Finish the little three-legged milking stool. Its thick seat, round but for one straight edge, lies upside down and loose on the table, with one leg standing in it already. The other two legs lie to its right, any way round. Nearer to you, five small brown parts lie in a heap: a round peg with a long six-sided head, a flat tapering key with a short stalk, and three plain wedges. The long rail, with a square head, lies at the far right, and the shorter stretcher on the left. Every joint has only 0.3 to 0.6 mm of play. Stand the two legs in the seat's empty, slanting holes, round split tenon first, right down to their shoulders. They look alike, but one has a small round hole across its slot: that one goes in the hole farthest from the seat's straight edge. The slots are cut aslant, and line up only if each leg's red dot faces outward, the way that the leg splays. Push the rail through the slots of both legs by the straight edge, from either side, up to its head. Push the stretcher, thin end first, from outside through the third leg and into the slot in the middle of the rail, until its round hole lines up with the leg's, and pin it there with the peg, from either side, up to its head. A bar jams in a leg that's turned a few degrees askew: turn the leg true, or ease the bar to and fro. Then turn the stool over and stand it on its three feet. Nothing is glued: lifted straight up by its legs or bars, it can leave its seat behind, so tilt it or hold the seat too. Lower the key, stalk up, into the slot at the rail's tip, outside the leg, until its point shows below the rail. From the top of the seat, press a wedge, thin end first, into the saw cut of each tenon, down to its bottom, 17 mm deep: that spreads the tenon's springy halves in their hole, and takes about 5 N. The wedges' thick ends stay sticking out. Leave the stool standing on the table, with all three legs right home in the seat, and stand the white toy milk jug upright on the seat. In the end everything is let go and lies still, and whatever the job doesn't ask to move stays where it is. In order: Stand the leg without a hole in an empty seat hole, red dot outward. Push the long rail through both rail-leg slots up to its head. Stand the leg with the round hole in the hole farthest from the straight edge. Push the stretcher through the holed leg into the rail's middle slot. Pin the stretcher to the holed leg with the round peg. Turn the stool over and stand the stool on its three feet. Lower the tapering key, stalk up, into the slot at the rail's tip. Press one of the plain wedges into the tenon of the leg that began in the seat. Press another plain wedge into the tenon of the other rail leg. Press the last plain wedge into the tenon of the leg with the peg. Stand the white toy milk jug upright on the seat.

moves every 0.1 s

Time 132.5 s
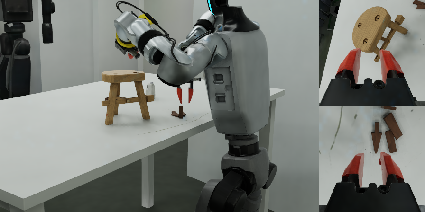C513 R519578601502600497400502499021e547507623 L474532554495550586575559470026e506531485

R497498502
hold
hold
hold
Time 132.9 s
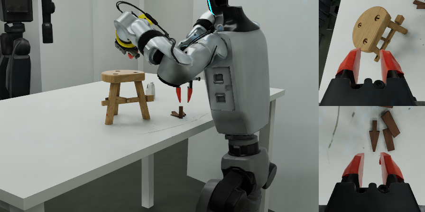C513 R519578601501600498400501498021e547507623 L474532554495550586575559470026e506531485

hold
R500508501
R499514502500501500500
R498517503
R498511503
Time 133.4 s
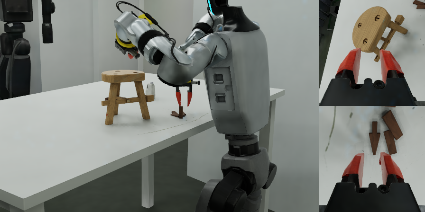C513 R519582602502600498400502500021e546510623 L474532554495550586575559470026e506531485

R499510502500501500500
R500509502
R500510501
R500508501
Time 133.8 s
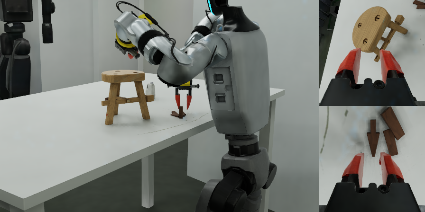C513 R518585603501600498400501501021e545512624 L474532554495550586575559470026e506531485

R500509500
R501509500
R501508500
R500504500500500500495
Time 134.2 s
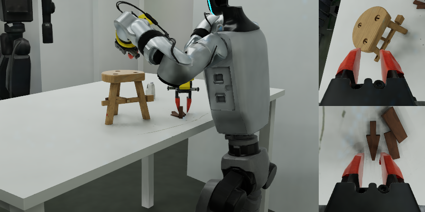C513 R518587603501600498400501501020e544513624 L474532554495550586575559470026e506531485

R500502499500500499495
hold
R501501499
hold
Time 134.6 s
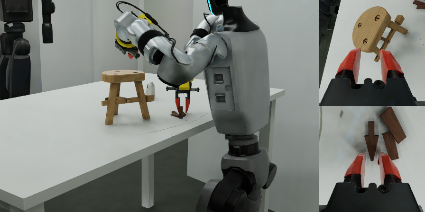C513 R518587603501600498400501501017e544514623 L474532554495550586575559470026e506531485

hold
R501501500500500500483
R501501500500500500483
R501501500500500500494
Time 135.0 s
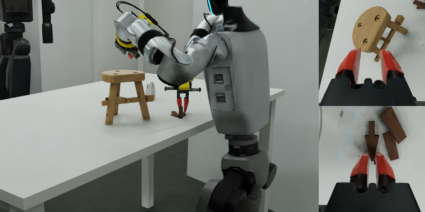C513 R518587603501600498400501501006e544513623 L474532554495550586575559470026e506531485

R501501500500500500494
R501500500500500500494
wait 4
R499474499496501501494 L504500505507502493500
R497449498492502503494 L509501509514504485500
R493429494483503506494 L512501513520506480500
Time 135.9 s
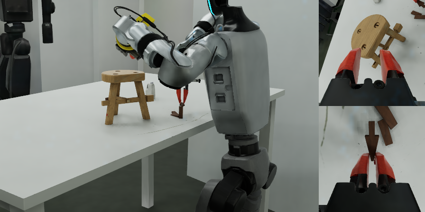C513 R517577604498600494400498505006e550508624 L476532556502542591579555473026e506533485

R492428488476503508494 L513502514521506478500
R489427488472504510494 L513502514520507479500
R487425488472503511494 L513502514520508478500
R480434481471504511494 L513502514520509478500
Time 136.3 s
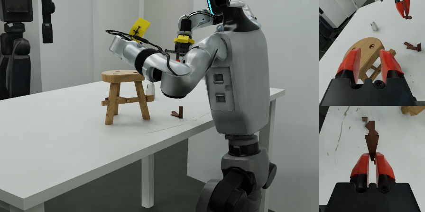C513 R514553602487593465401491514006e563502625 L480532561517516597589540478026e506539486

R474444474470504511494 L514503514519510478500
R463463461468505511494e483510503 L514503514518512478500
R456475453466506511494e473517504 L514503514517513478500
R451481447466507511494 L514504513517514478500
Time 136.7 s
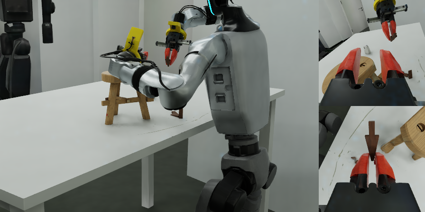C513 R503544588476572435403490524006e558506626 L484532566530488595594523473026e504546491

R450479449467508512494 L515505512516514478500
R466482467478506509494 L511504508510510485500
R482485486489503506494 L508502504504505493500
R493488498497502504494 L504501501
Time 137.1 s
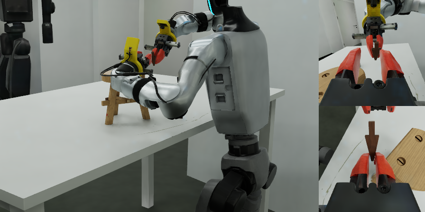C513 R493542578467554422406490532006e551510626 L487534568535472590594511467026e504552494

R496491498498500503494 L504499501
R497491498498500503494 L503499501
R498492498498499503494 L503499501
R498494498 L502499501
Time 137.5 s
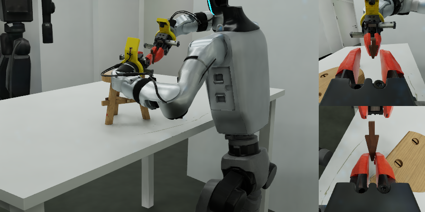C513 R493540578466552422406488533006e551510626 L487534568535472589593511466026e504552494

R499496499 L502498500
hold
hold
hold
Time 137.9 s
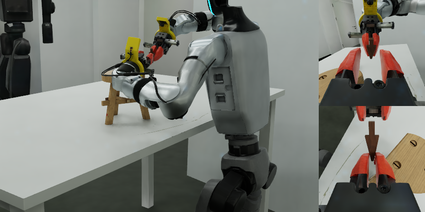C513 R492540578466551421406488533006e551510626 L488533568536472589593511466026e504552495

hold
L503498506
L506495510501500500500
L508495513
L508498512
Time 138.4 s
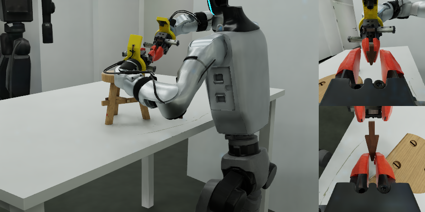C513 R492540578466551421406488533006e551510626 L489531571536470588593512466026e503553496

L506499510500501501500
L505499509
L504500508
L505500508
